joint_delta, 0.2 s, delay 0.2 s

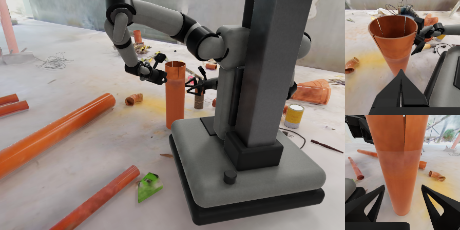R joints -1 25 -30 -101 12 -1 -55, 422 93 240, 7 99 -13, 100 -7 0, 89. L joints -14 116 -48 -136 55 -24 -20, 342 229 325, 53 -68 -51, -79 -62 0, 0. Camera -735 398 739, 86 -16 -49, -19 -98 -1

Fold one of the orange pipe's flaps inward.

R501499494498500507506501 L432485472485510574495500
